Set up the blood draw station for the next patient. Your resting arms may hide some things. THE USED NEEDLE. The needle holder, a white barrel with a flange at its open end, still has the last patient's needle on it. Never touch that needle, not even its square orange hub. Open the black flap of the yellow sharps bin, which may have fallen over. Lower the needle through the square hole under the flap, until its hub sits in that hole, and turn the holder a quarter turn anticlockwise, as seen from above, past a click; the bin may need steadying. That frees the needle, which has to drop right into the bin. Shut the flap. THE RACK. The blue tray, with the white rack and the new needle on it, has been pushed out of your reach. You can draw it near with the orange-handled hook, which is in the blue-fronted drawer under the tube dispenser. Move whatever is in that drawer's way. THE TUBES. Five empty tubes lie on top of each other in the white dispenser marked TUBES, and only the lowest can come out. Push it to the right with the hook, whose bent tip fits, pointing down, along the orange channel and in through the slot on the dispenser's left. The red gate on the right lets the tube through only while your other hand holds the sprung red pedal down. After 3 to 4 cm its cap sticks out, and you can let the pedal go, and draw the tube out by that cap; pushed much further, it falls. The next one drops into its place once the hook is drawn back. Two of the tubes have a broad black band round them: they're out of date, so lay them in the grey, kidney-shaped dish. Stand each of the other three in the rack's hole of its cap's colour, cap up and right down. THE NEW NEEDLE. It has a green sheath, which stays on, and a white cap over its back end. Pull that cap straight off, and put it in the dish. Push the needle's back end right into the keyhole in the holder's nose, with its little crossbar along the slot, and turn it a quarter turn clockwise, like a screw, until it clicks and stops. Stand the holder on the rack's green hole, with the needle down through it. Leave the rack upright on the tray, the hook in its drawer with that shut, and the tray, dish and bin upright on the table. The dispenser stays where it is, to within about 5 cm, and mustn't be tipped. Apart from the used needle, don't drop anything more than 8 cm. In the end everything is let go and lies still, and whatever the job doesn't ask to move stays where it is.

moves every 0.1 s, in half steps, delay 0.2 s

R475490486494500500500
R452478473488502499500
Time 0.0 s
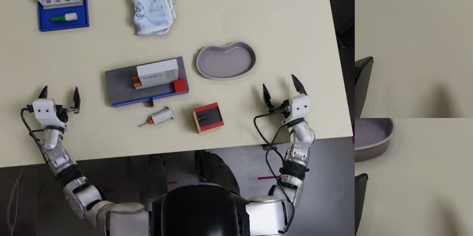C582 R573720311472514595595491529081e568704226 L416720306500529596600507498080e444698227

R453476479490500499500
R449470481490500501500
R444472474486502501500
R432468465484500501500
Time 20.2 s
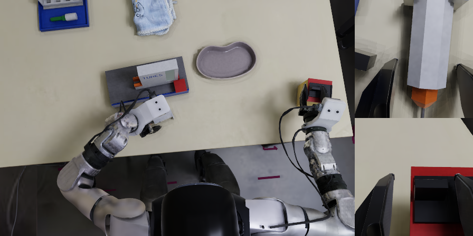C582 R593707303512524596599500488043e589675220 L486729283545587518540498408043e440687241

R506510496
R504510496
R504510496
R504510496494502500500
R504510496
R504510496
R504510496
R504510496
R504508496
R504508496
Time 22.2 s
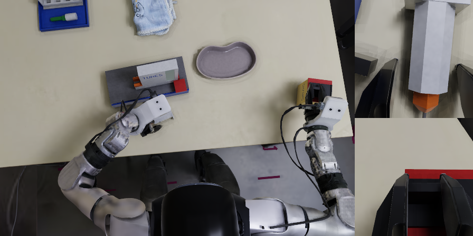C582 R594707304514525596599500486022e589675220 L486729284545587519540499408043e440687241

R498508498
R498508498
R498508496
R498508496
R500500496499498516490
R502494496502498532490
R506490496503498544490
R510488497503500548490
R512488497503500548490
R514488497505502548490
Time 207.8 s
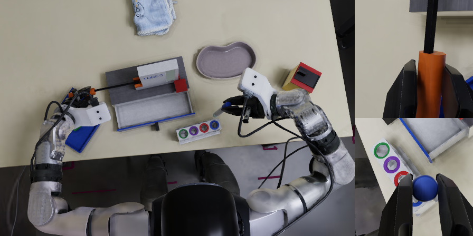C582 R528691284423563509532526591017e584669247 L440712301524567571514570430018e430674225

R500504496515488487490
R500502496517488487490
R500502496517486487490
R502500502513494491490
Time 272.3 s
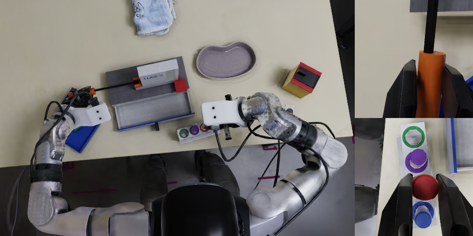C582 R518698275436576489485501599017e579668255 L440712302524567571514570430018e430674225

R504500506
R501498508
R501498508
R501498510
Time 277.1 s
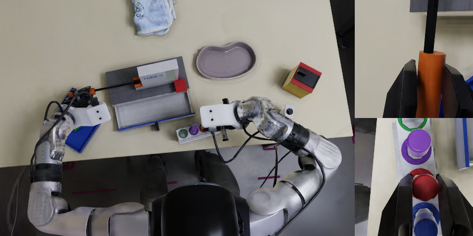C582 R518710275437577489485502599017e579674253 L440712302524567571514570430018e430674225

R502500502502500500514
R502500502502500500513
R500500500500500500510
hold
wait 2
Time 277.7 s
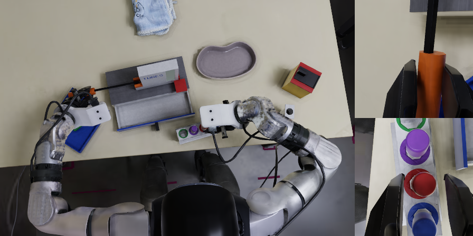C582 R518710276437577489485501599028e580674253 L440712302524567571514570430018e430674225

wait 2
R508492501
R516482503
R520462505
R516448505500502504500
R503448510495510508500
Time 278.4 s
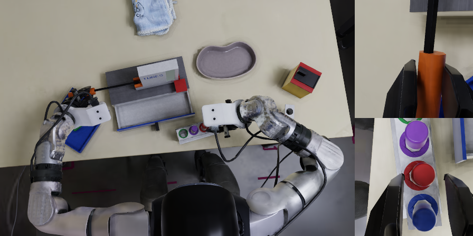C582 R520708276438578490485501599028e580672253 L440712302524567571514570430018e430674225

R491454515489516509500
R478472527483524511500
R474490534479532513500
R471500538479536515500
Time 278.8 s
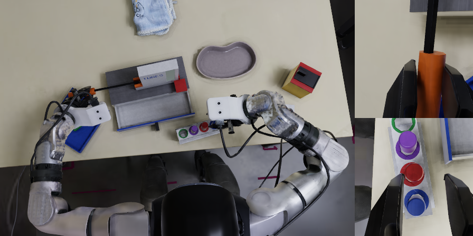C582 R520700278435575491491504600028e580670253 L440712302524567571514570430018e430674225

R471502540479538515500
R471502540479538515500
R471502540477538515500
R473502540477538515500
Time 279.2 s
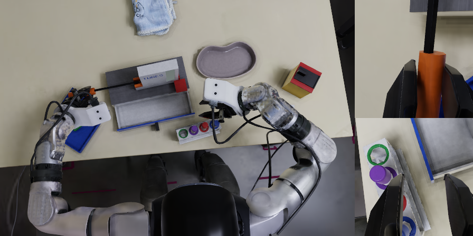C582 R514700285427568497511516598028e576674257 L440712302524567571514570430018e430674225

R471502540479538515500e463538514
R476502536477536515500e463538512
R480500533477534517500
R486500527475530518500
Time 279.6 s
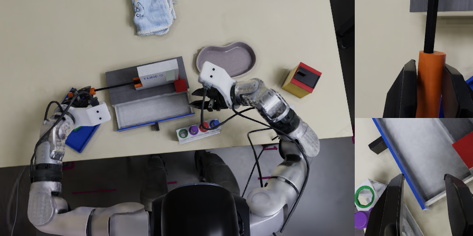C582 R508702293421561507533533589028e569680260 L440712302524567571514570430018e430674225

R487500517472524522500
R489500513470522524500
R491498511470520526500
R489498509472520526500
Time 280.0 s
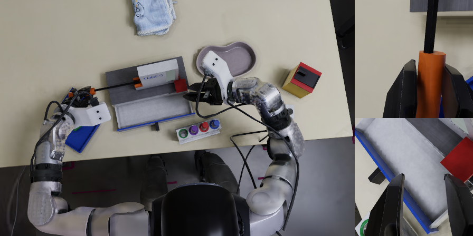C582 R505703297416553511543551575028e564686260 L440712302524567571514570430018e430674225

R489498509472518526500
R487496509472518526500e492514493
R487498509470518526500
R485496509472518528500
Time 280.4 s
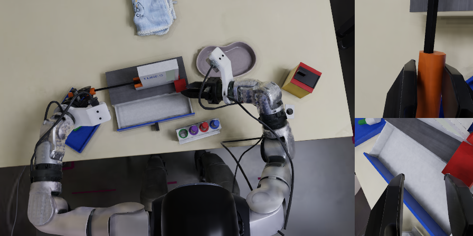C582 R504704299411544514543567560028e562690259 L440712302524567571514570430018e430674225

R485496509472520528500
R487494511472520528500
R487492511472520528500
R489492511472520528500
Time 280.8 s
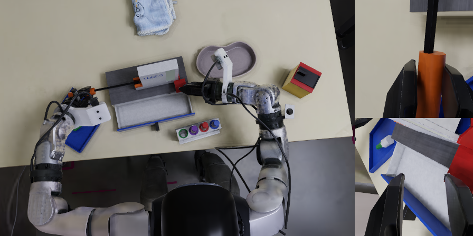C582 R502706301408534518538583541028e559693258 L440712302524567571514570430018e430674225

R487494511472518528500
R489498511476516525500
R489502509481514521500
R492512505487510515500
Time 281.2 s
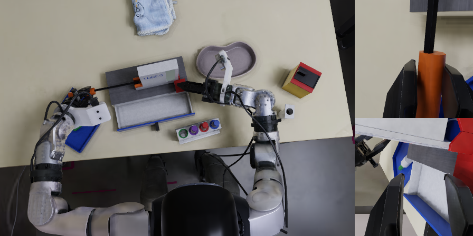C582 R501706303406524525529594520028e556697255 L440712302524567571514570430018e430674225

R492520501493506510500
R494530500
R492540495
R492532493
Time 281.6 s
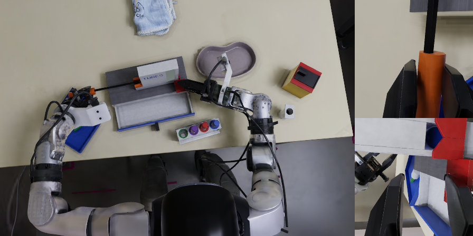C582 R500710305406517531521597510028e554699254 L440712302524567571514570430018e430674225

R494518494
R494510494 L508500503
R494508494 L516500503
R494508494500496496500 L526502506
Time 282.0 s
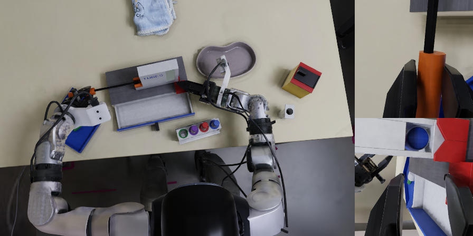C582 R500712305406515531519598510028e554699254 L440712302524567571514570430018e430674226

R495508492500496496500 L532502506
R495508492500496496500 L534502508
R494508494500496494500 L534500508
R494508494500496494500 L534500506
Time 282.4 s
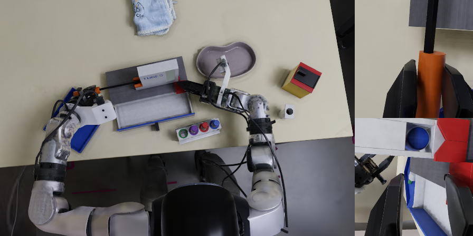C582 R500712305406515531519598510028e554698254 L445712302524567570515569429018e430675226

R495510492500496496500 L530502506
R495508492 L524502506
R495508492 L516500503
R495510492500496494500 L514500503
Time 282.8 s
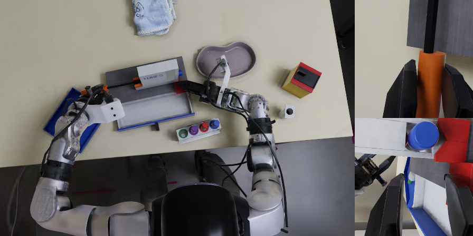C582 R500712305406515531519598511028e554698254 L450712304524567571515569430018e431676227

R495508492500496494500 L518500503
R495508492500496494500 L520500505
R495508492 L520500503
R495508492 L514500503
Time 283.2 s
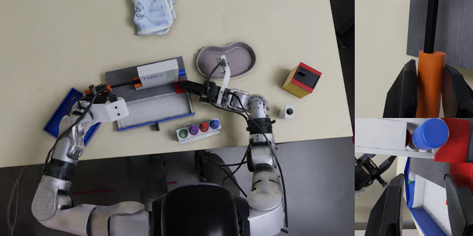C582 R500712305406515531519598511028e554698254 L452712304524567571515569429018e431676228

R495508492 L508500501
R494508494 L506500502
R494508494 L506500502
R496508494 L504500502
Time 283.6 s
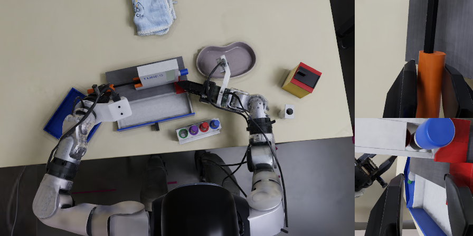C582 R500712305406515531519597511028e554698254 L453712304524567570515569429018e431677228

R496508494
R496508494
R496508494
R496508494 L504500500
R496506494
R496506494
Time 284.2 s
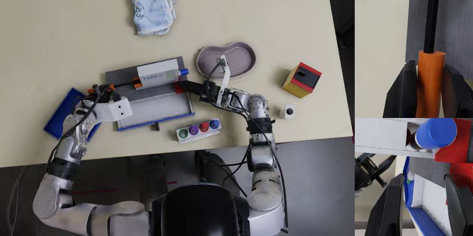C582 R500712305406515531520597512028e554698254 L453712304524567570515569429018e431677228

R496506494
R496506494
R496506494
R496506494
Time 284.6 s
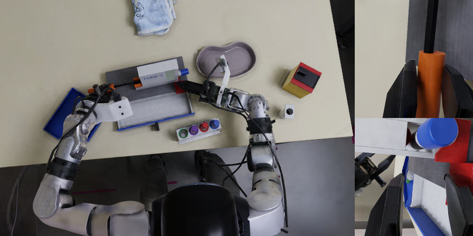C582 R500712305406516531520597512028e554698254 L454712304524567571514570430018e431677228

R498506494
R496506494
R496508494
R498508496
R496506494
R502488498496502500500 L490500499
R506468500496506502500 L478500497
R519468511493514512500 L466498494
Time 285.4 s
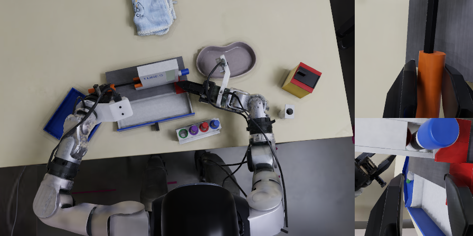C582 R500712305406516531521597512028e554698254 L454712304524567571514570430018e431677228

R528466524495522522500 L456496491
R524482532497524520500 L456498491
R518490535497524518500 L458496491
R506492524499514512500 L470496494
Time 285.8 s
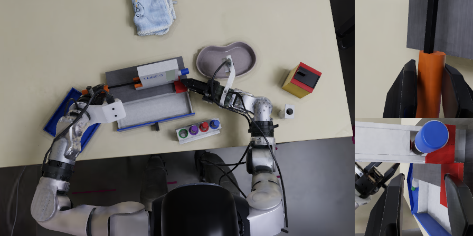C582 R504710308410515540517598504028e554700252 L447713303524566571514570430018e431676227

R495494516499508508500 L472496494
R487492511502504506500 L474498494
R483490511504500506500 L472496494
R484488507 L478496495
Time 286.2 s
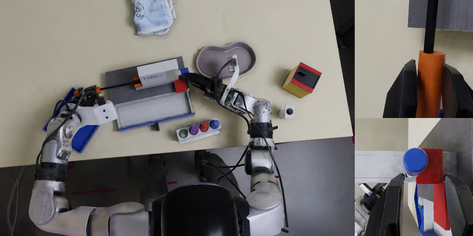C582 R505711311412512546514599501028e554701251 L443713302524566571513570430018e430675226

R482490505 L480498495
R480490505 L488500497
R480490503 L492500497
R482490501 L492500497
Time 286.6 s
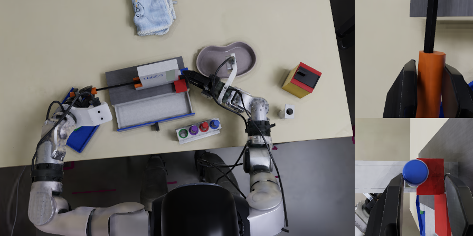C582 R503711313413511547513599501028e552700253 L441712302525566571513570430018e430674226

R482490499 L494500498
R482490499 L494500498
R480490499 L494498498
R482490497 L494498498
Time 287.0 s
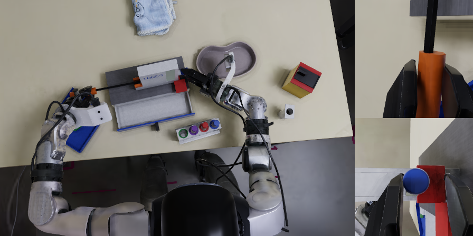C582 R503711314413511548513599501028e552699253 L441712302525566571513570430018e430674226

R484490497 L494500498
R484490495 L492500497
R486490493 L492500497
R486490493 L494500498
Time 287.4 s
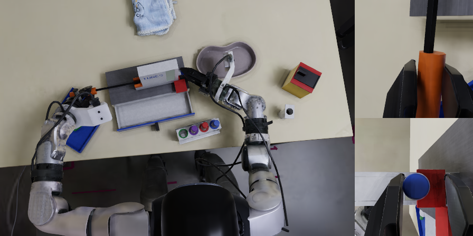C582 R502711315413511548513599501028e551699254 L441712302525566571513570430018e430674226

R486488493 L494500500
R486488493 L494500500
R486490493 L494500498
R486488493 L494500498
R486488493 L494500500
R486488493 L494500500
R486488493 L494500498
R486488493 L494500498
R488490493 L494500498
R488490493 L494500498
R488490493 L494500498
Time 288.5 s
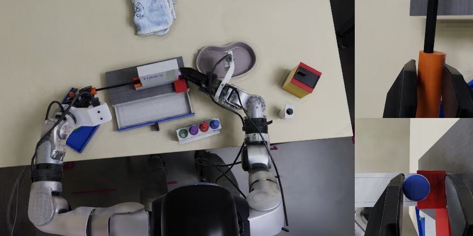C582 R502711315413511548513599501028e551699254 L441712302525566571513570430018e430674226

R488490493 L494500498
R488490493 L494500498
R488490493 L494500500
R490492493 L496498500
R492492495
R494494498
R496496498
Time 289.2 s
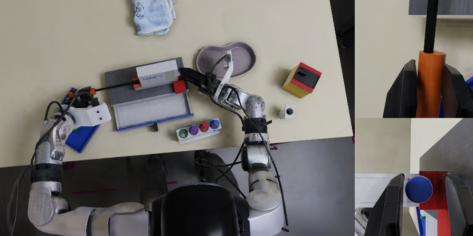C582 R501711314413510548513599502028e551699254 L440712302524566571514570430018e430674225

R498496498
hold
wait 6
R500500500500502500472
R500500500500502500472
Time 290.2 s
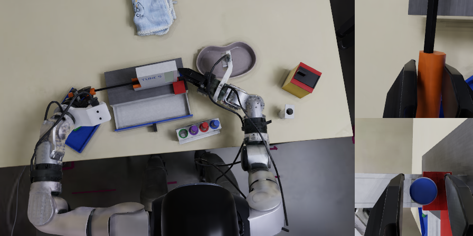C582 R501710314412509547512599502029e551699254 L440712301524567570514569429018e430674225

R504500504500504498484
R504502504500502498484
R504502504500502500484
R504502504
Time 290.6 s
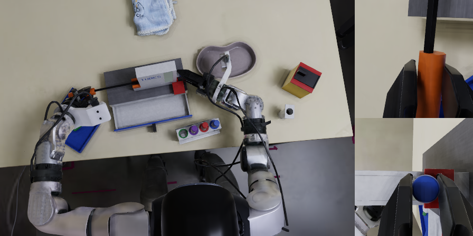C582 R500710313412510546512599502017e551699254 L440712301524567570514569429018e430674225

R506502506
R506502506
R506502506
R519500509
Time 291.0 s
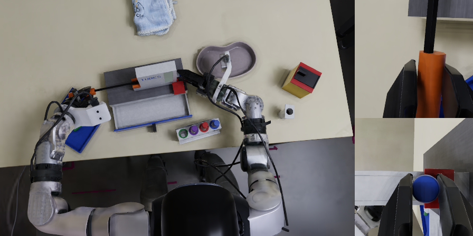C582 R500710313412509546511599502017e551699254 L440712301524567570514569429018e430674225

R531500512500502500490
R547500513500502504490
R561500518500506506490
R561502520498506506490
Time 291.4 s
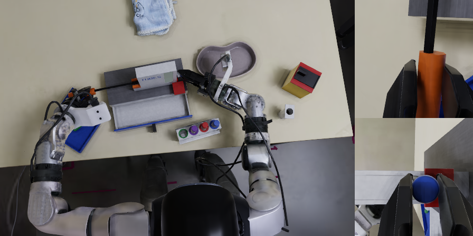C582 R502710313411508544509600502017e552698255 L440712301524567570514569429018e430674225

R555502520498506504490
R549502517500506502490
R537502514500506500490
R533502514500506500490
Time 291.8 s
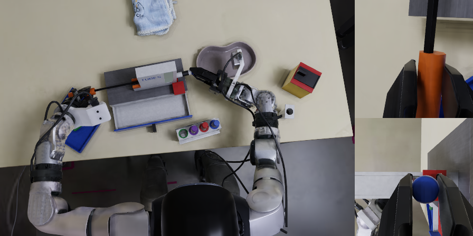C582 R510709315410504544505600500017e556694258 L440712302524567571514570429018e430674225

R533502514502506500490
R535502514502508500490
R535502514502508498490
R533502514500506498490
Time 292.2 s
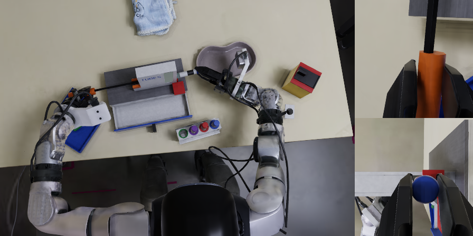C582 R513709315410502544502600500017e558691260 L440712302524567571514570429018e430674225

R533506514500506496490
R529510512500506496490
R523510510500508494490
R519508511500508494490
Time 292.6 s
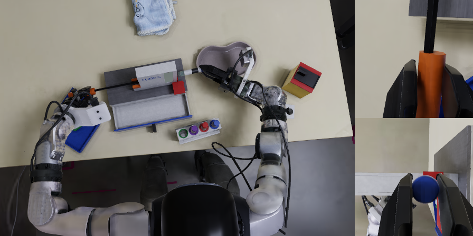C582 R515708316410500543500600500017e558689261 L440712302524567571514570430018e430674225

R517502511502508496490
R517500513502508496490
R517500511502508496490
R517500511502508496490
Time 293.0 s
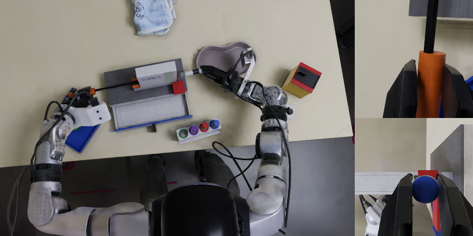C582 R516709316410502544502600499017e558689261 L440712302524567571514570430018e430674225

R517500511502506498490
R517500511502506498490
R517506511502506494490
R519508511502508494490
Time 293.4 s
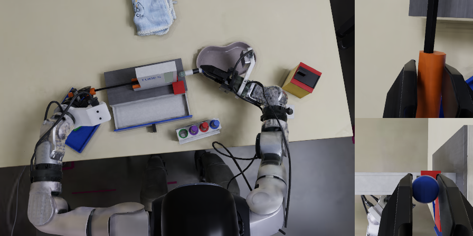C582 R515709316410501543501600499017e558689261 L440712302524567571514570430018e430674225

R519508511502508494490
R519506511502508494490
R517506511502508494490
R517506511502508494490
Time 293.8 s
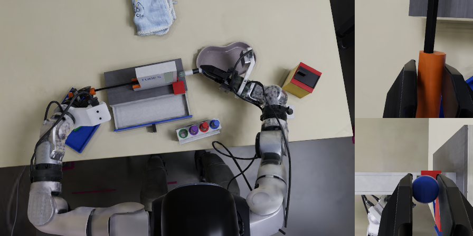C582 R516709316410501543501600499017e558688262 L440712302524567571514570430018e430674225

R519502511502508496490
R517502511502508496490
R517502511502508496490
R517500511502508498490
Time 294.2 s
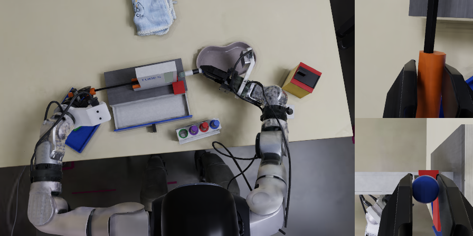C582 R516709316410502543502600499017e558689262 L440712302524567571514570430018e430674225

R517500511502508498490
R517502511502508498490
R517502511502508496490
R517502511502506496490
R517502511502506498490
R517504511502506496490
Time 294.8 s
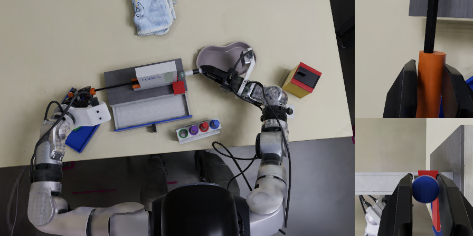C582 R516709316410502544502600500017e558689261 L440712302524567571514570430018e430674225

R519508511502508494490
R517504511502508494490
R517504511502508494490
R517502511502508496490
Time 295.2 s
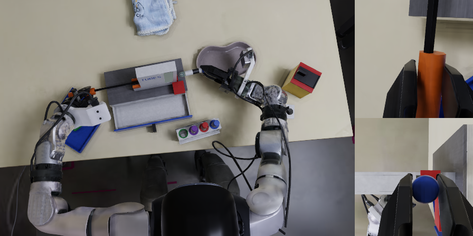C582 R516709316410501543501600499017e558688262 L440712302524567571514570430018e430674225

R517500511502508496490
R517502511502508496490
R513500509502506498490
R511500509
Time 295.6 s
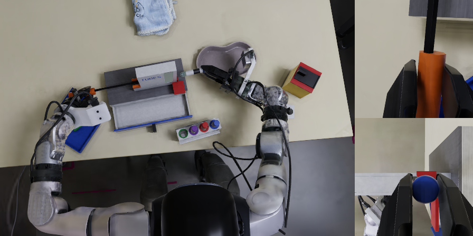C582 R516710316410503544503600499017e558689261 L440712302524567571514570430018e430674225

R511500509
R523504516495510492490
R535506520489516485490
R546506525483522481490
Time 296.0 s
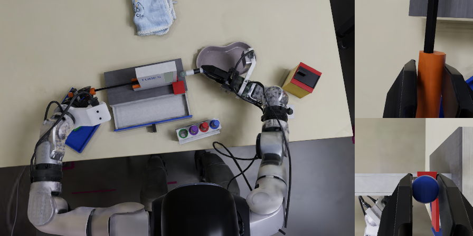C582 R517710317411505545504600498017e559689261 L440712302524567571514570430018e430674225

R550502529479524479490
R556498534477526476490
R558500532475528476490
R558504530475528476490
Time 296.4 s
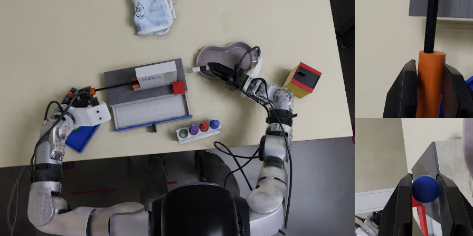C582 R523712320418523553517597483017e561691259 L440712302524567571514570430018e430674225

R558502530475528476490
R560506532474530474490
R558504532474528476490e481492517
R554510530475526476490e483486519
